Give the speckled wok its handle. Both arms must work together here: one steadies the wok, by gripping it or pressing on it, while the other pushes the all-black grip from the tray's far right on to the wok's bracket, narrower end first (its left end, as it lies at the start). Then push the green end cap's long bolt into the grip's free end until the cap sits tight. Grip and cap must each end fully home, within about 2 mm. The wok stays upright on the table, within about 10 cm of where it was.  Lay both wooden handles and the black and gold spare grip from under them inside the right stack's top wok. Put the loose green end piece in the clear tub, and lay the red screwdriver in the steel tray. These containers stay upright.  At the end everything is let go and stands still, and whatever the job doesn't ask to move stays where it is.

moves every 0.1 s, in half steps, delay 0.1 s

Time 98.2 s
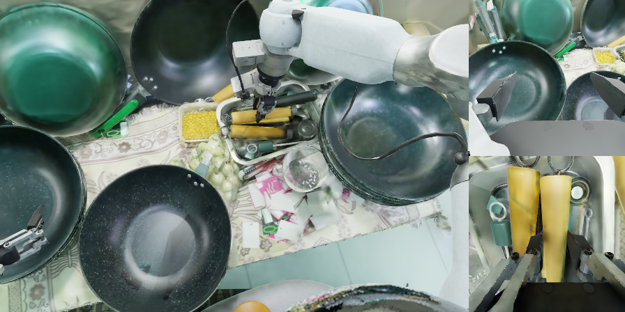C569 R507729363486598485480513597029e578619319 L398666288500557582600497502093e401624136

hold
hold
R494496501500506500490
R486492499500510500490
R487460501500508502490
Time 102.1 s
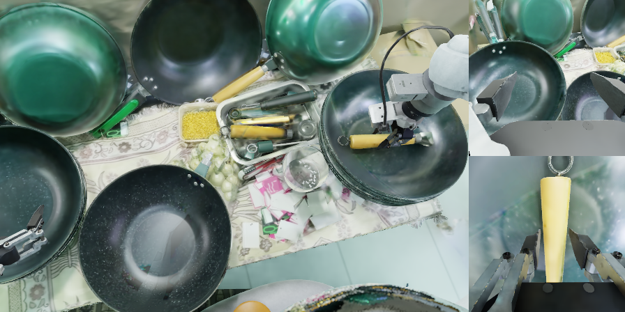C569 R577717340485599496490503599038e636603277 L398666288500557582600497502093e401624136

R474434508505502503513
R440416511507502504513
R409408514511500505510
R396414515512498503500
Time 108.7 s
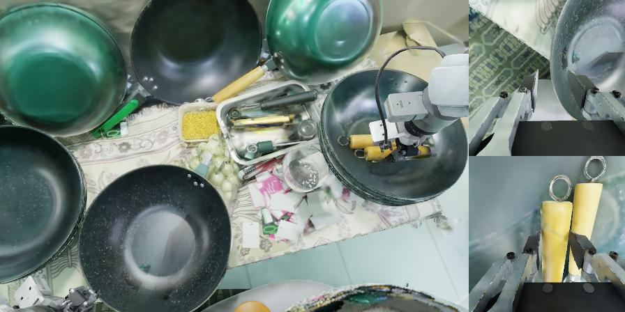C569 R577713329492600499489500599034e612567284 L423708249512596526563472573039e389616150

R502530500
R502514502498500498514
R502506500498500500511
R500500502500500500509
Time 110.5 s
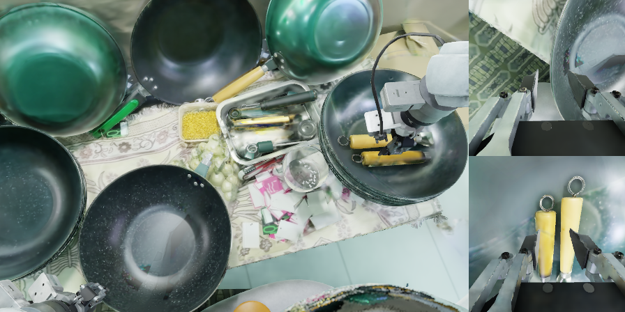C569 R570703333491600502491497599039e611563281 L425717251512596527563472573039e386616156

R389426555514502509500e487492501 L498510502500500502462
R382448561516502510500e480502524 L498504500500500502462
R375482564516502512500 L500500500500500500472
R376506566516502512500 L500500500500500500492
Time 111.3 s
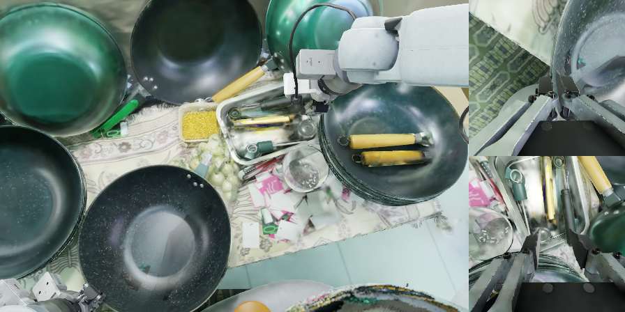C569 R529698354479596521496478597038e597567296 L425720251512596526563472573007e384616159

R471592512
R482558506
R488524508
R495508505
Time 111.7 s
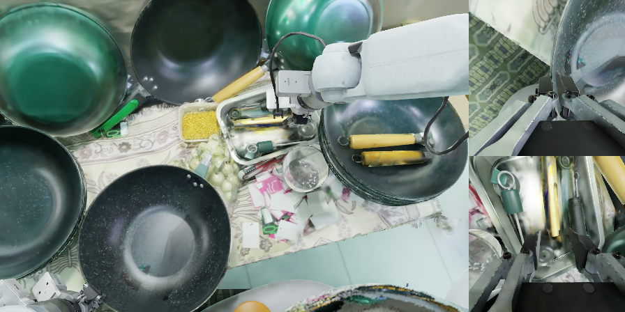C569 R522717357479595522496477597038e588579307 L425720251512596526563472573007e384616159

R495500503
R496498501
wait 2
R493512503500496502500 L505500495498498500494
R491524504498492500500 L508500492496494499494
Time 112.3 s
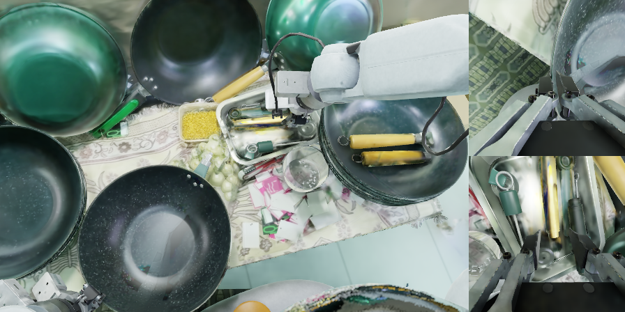C569 R521718357478595522496477597038e587580308 L425720251512596526562472573007e384616158

R492540506496490499500 L517500487497490497494
R490542510498490500500 L522500486497490495494
R494540509498492500500 L522500486497490495494
R495524505498494500500 L517500489497494495494
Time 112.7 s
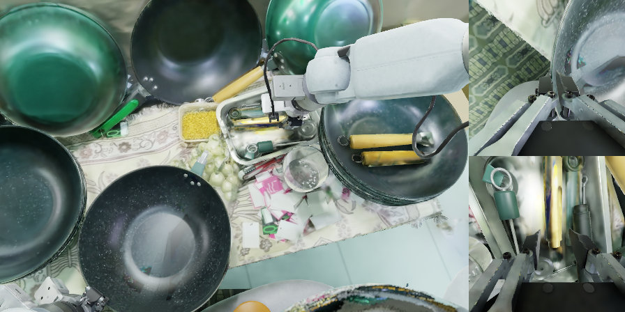C569 R519725358477595519490479597038e583584311 L427719249512596525556472578007e384616158

R499520506 L512502491
R497518505 L510502492498498498494
R497520503 L510502492
R495514505 L510500494498498498494
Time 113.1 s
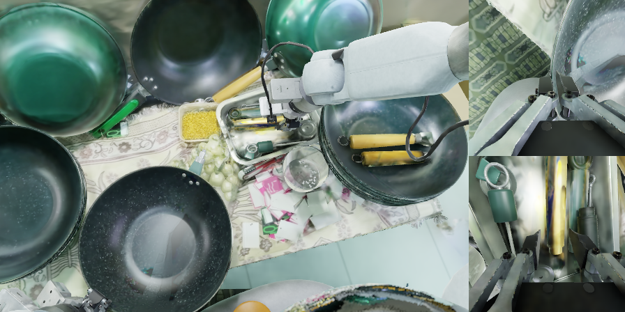C569 R518729359476596517488479597038e581587313 L428719248513596525554472579007e385616158

R497514505 L510500494e501510496
R497508503 L507500495e501510496
R499510504 L507500497
R497512503 L505500497
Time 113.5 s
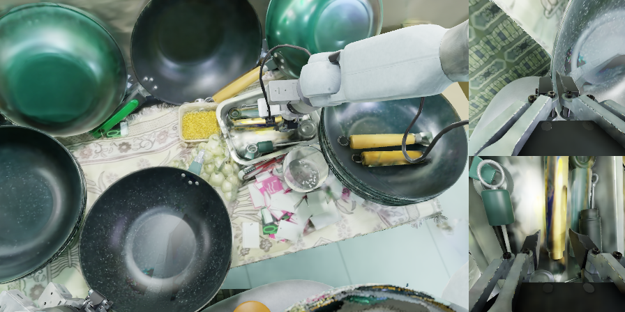C569 R518732360476596517488479597038e579589314 L429719248513596524553472580007e385617157

R497510503 L505500497
R498504502500500500463 L504500499
R500500502500500500463
R500500500500500500473
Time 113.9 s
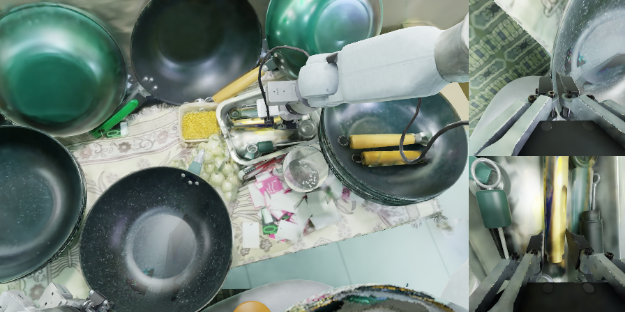C569 R517733360477596518488479597028e579590314 L429719247514596524553472580007e385617157

R500500500500500500474
R500500500500500500474
R500500500500500500474
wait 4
R502486498
R503472497
R511432496
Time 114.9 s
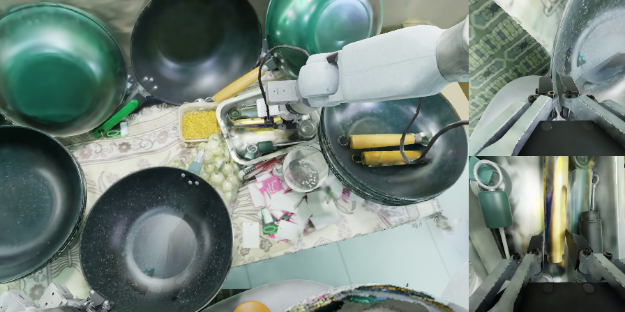C569 R517731360476596517488479597027e580589313 L430719247514596524553472580007e385617157

R520404494498500500490
R527378500496500501490
R533370501
R549370503496502501490e574442437
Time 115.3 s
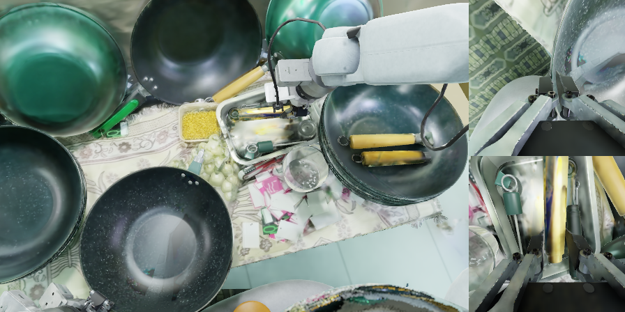C569 R521712359476596514487482598027e587577306 L430719247514596524553472580007e385617157

R561378495494500501490e579454434
R589404496493502503490
R610428492491502502490
R632466487489502502490
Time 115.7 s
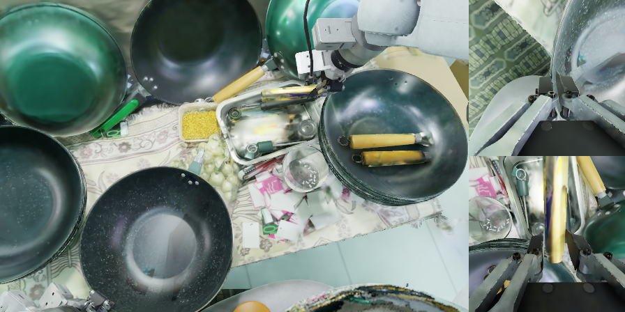C569 R536690357475596509487488598027e602568293 L430719247514596524553472580007e385617157

R633484491491502502490
R638506486489504502490
R636516488489504502490e570540463
R623546489492502500490e563552475
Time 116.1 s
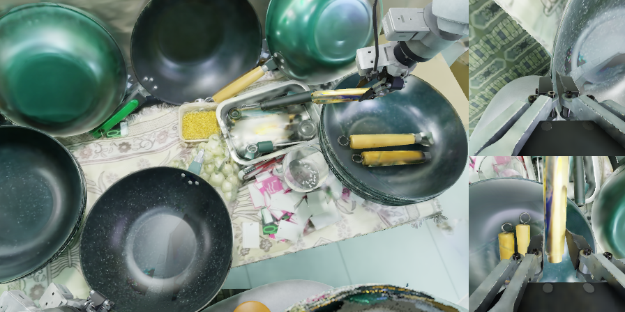C569 R563688354474597501487496599027e616570284 L430719247514596524553472580007e385617157

R608570492496502501490
R583600488496502501490
R564620490496502501490
R535602491
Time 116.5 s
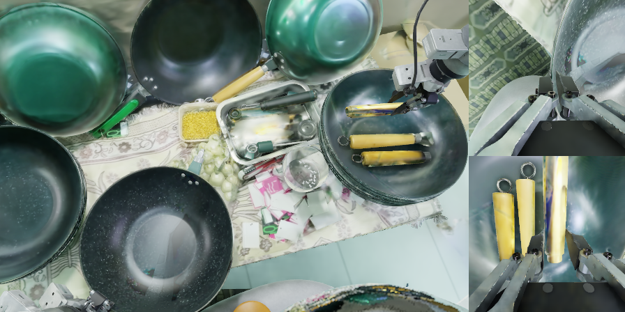C569 R581700353473596498487498599027e624580281 L430719247514596524553472580007e385617157

R517576498
R503544503
R504530501
R502514502500500500514
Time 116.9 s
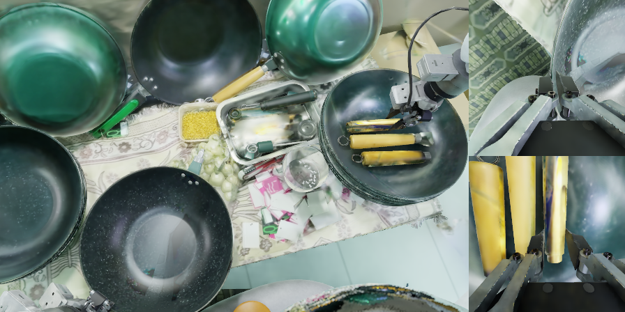C569 R586718351473596497488500599027e624587287 L430719247514596524553472580007e385617157

R500504502500500500511
R500500502500500500509
hold
hold
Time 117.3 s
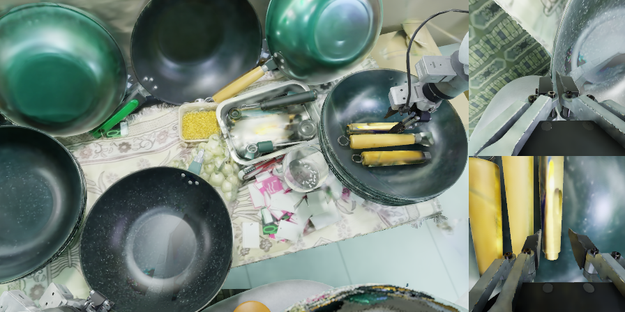C569 R586719351473596497488500599036e623588288 L430719247514596524553472580007e385617157

hold
hold
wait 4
R504480501
R508460500
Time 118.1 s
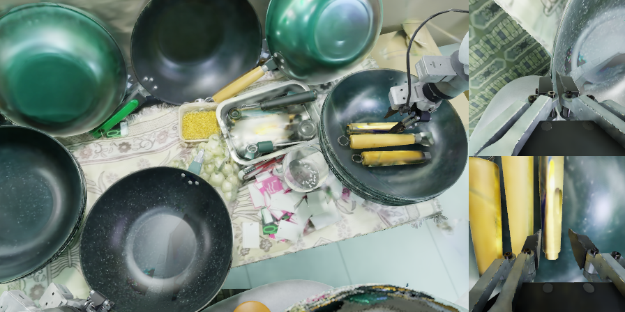C569 R586718351473596496488500599036e624587287 L430719247514596524553472580007e385617157

R476432490509496498495
R442418475515492497495
R402410463519486498500
R395416458521484497500
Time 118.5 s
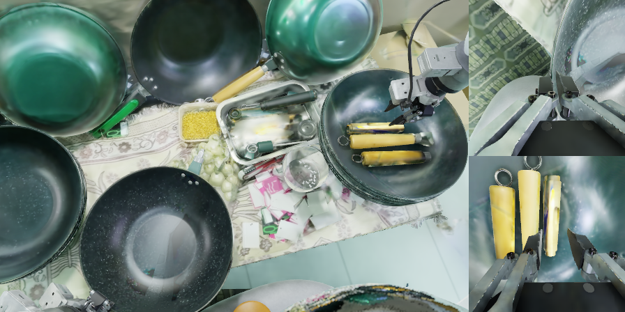C569 R582707350475597501485495599033e626582280 L430719247514596524553472580007e385617157

R382428449521482497500e508468457
R381442444521482497500e505478470
R370456442523480499500
R370466442525480497500
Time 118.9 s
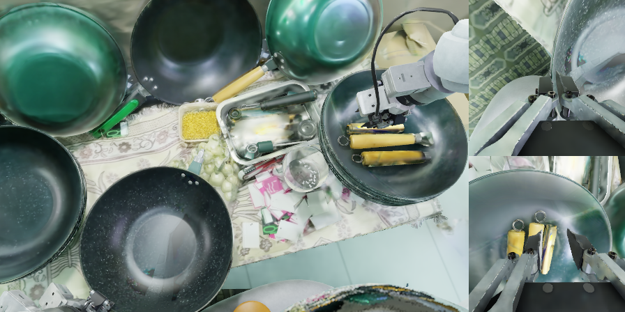C569 R557691341477596516474478594032e626574273 L430719247514596524553472580007e385617157

R369486435524480495500
R370500432522480495500
R374524431522480495500
R377542435522480495500e382486603
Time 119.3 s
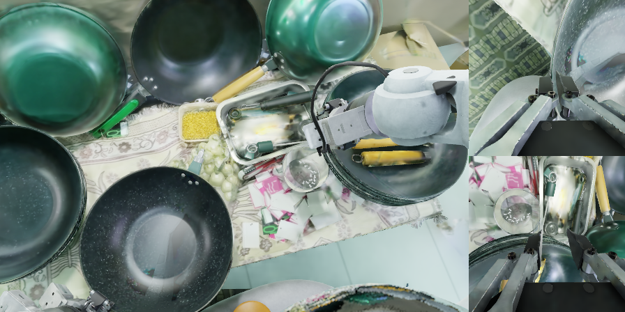C569 R531688331477592532463462585032e617570281 L430719247514596524553472580007e385617157

R395576437513484497500e363510617
R413598450507488495500
R436614459503494497500
R443616471504494499500e368578585
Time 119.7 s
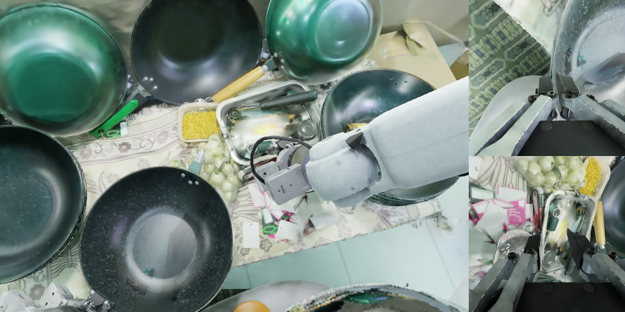C569 R510703321476589539455454577032e592574302 L430719247514596524553472580007e385617157

R468590480e394552552
R480558487
R492524500
R498508500e483500502
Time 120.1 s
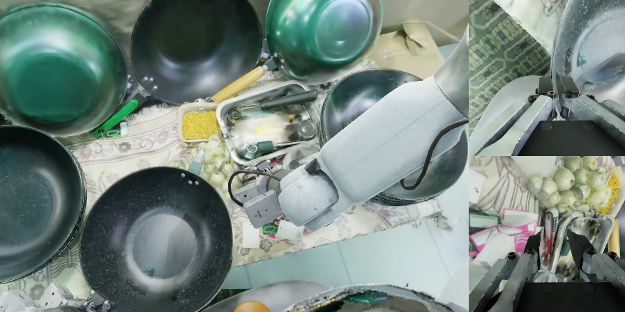C569 R504719317475589539453454575032e574584313 L430719247514596524553472580007e385617157

Re488492499
R501498504
R501498504
hold
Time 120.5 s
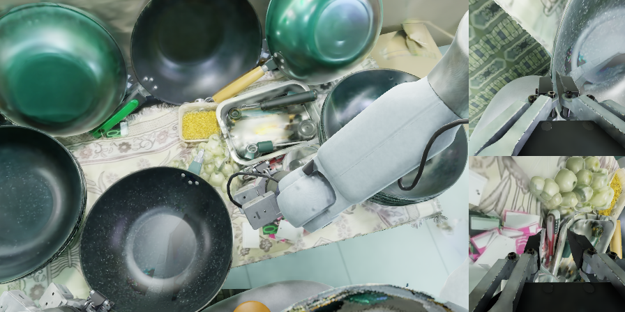C569 R503719317476589539453454575032e572585313 L430719247514596524553472580007e385617157

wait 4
R497510505496502499500
R491520510492506498500
R488534516490508498500e444492502
R483542519488506497500e430490501
R491538523495502497500
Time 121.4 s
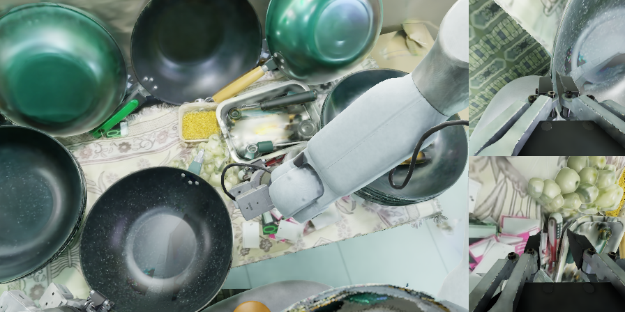C569 R501724319478591535456459580032e567584314 L430719247514596524553472580007e385617157

R493532521
R496534509e458512505
R493532511e454510502
R496522509
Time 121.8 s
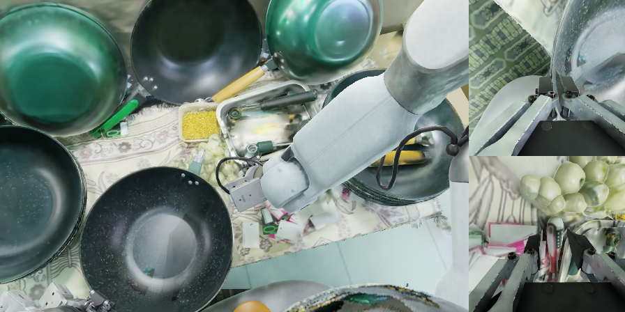C569 R500731322478592534456460581032e559586314 L430719247514596524553472580007e385617157

R499516506
R500508500500500500468
R500506498500500500468
R501504496500500500478
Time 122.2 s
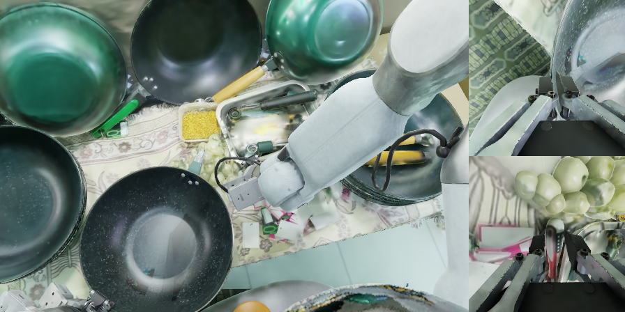C569 R499733324479592534456460581024e556587315 L430719247514596524553472580007e385617157

R501502496500500500478
R501502496498500500478
R499502496
R501502496
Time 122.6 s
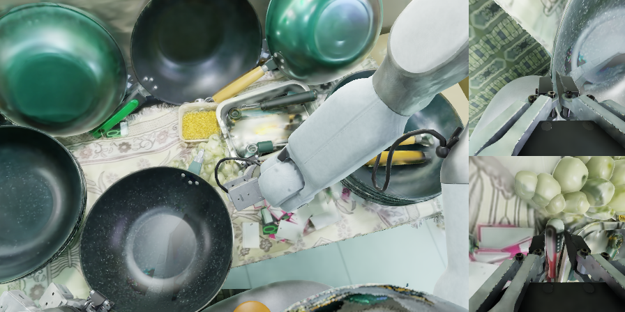C569 R499733324479591534456460580024e556587315 L430719247514596524553472580007e385617157

R501502496
R501502496
R501502496
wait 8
R499498494
R500492490
R499480479
R497468479
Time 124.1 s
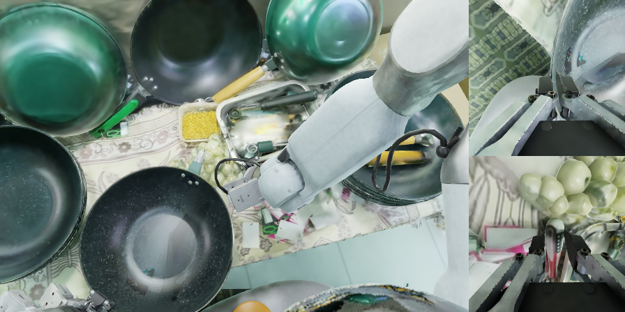C569 R499732322479592533456461581024e556586314 L430719247514596524553472580007e385617157

R479440485e493448478
R467416492e491428465
R476430550493508496490
R502460601481520494490
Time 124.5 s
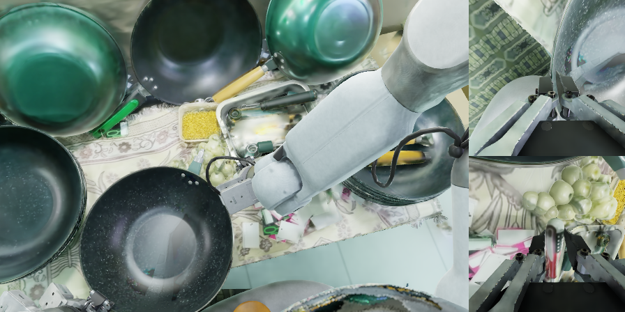C569 R496722319481593530457464583024e556577310 L430719247514596524553472580007e385617157

R515478651481528494490
R523490661479530491490
R523512643483526492490
R518530627487522495490
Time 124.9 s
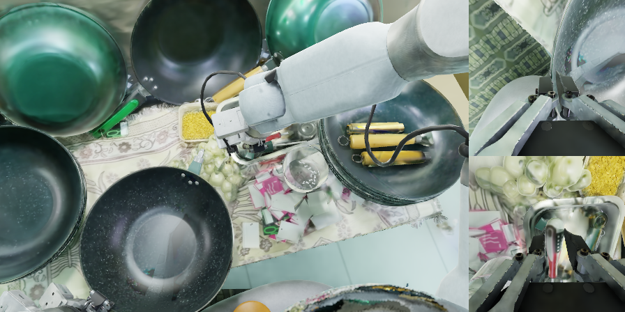C569 R500719342491598515470483594024e557575310 L430719247514596524553472580007e385617157

R512550573493512496490
R506558538
R499548506e504546517
R501532504e511534513
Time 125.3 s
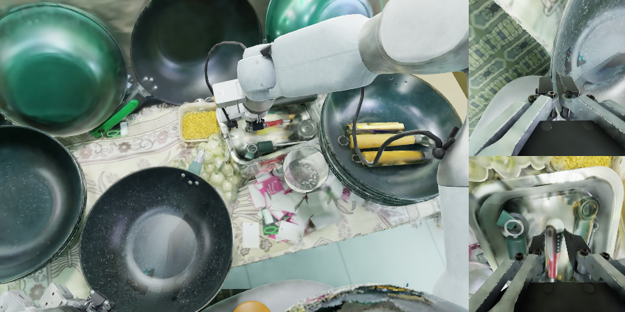C569 R502729354495599510477489597024e553585314 L430719247514596524553472580007e385617157

R496510507502502502514
R499502506502502500511
R499500506502500500509
R499498504
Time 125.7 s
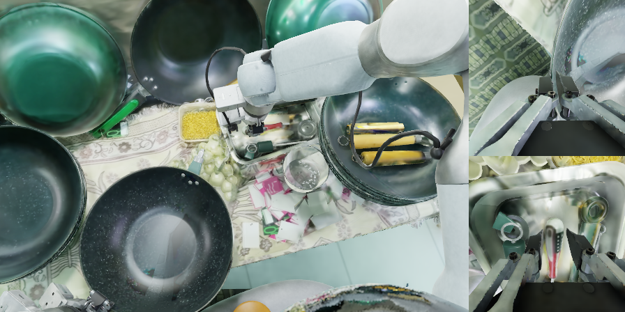C569 R502732354494599510477489597032e555589315 L430719247514596524553472580007e385617157

R499498506
R499498504
R499498504
hold
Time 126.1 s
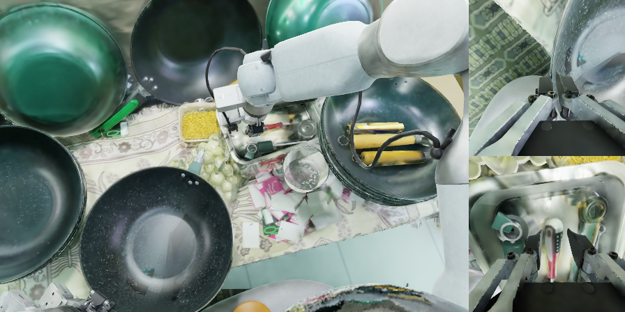C569 R502732355494599511477488597033e555589315 L430719247514596524553472580007e385617157

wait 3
R500482498
R503464497
R517432508495502503507
R531410519490502508507
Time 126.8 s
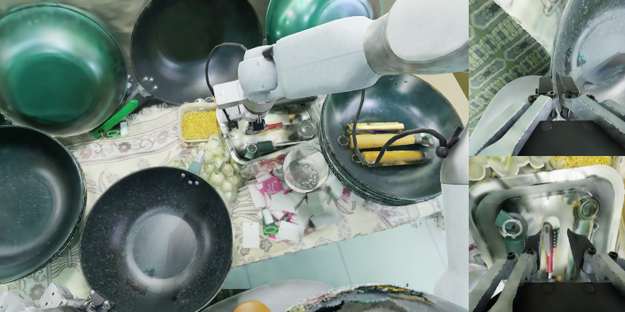C569 R502727354494599510477489597034e557586314 L430719247514596524553472580007e385617157

R556414550489502514505
R574432562484504517500
R592470572484506517500
R591496576486504515500e569550512
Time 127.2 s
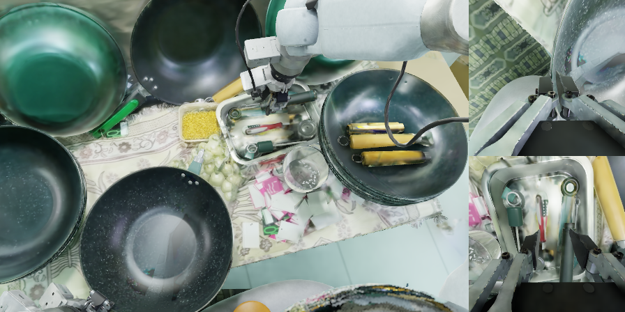C569 R513712363483599499478497598039e570580312 L430719247514596524553472580007e385617157

R572516553490504508500e544548514
R543516536497504505500
R515508514
R509506504
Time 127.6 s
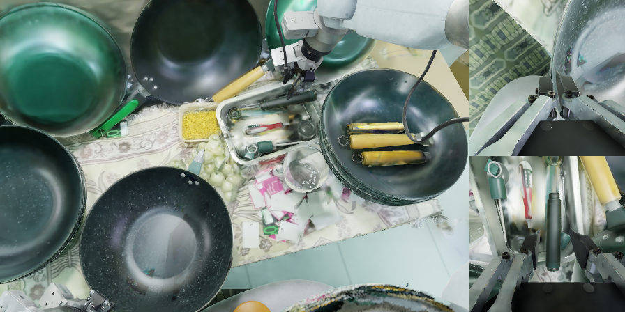C569 R525713372477597494480501598039e578587313 L430719247514596524553472580007e385617157

hold
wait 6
R496512499
R494524499500502502500
R488546499
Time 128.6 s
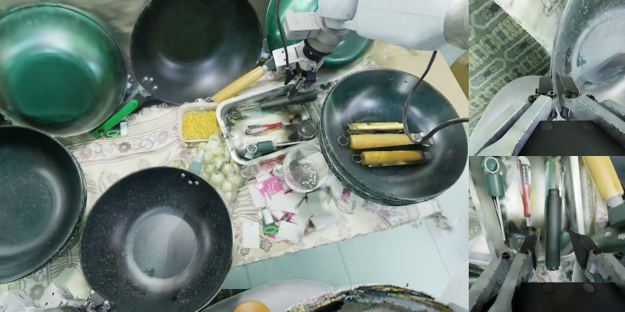C569 R526715372477597494480501598039e578589314 L430719247514596524553472580007e385617157

R486562499500504502500
R486558497
R488548499
R489530504
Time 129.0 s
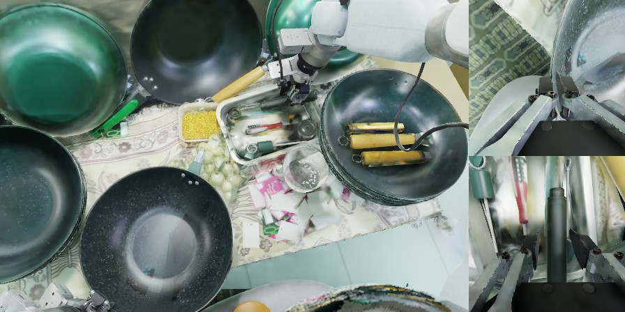C569 R524726372476597494482502598039e575595316 L430719247514596524553472580007e385617157

R492520500
R493506503500500500461
R496502501500500500461
R496498501502500502471
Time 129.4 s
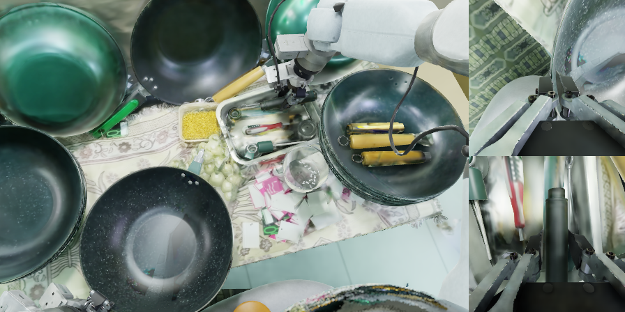C569 R522730372476597494481502598029e574598317 L430719247514596524553472580007e385617157

R498498502500502502474
R498498500500502500474
R500498502500500500474
hold
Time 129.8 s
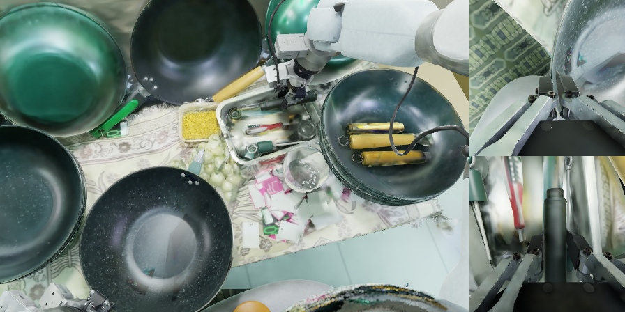C569 R522730372476597494482502598027e574598317 L430719247514596524553472580007e385617157

hold
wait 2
R500486500
R500470500
R487448493502492498490
